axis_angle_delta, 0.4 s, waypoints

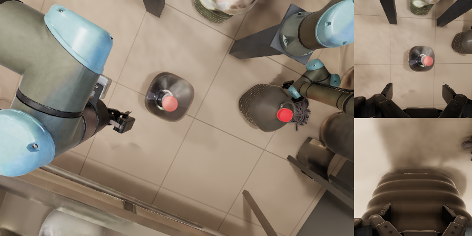R -143 -678 130, -50 26 -82, -46 -89 0, 88. L -461 170 988, 0 -12 -99, 0 -99 12, 87. Camera -314 85 1531, -18 -14 -97, 43 -90 5

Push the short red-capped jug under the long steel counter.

right position: -1.4 0.2 0.6; rotation: 0.00 0.99 -0.12 0.9
left position: 0.0 -0.1 0.0; rotation: 0.55 -0.76 0.34 0.1
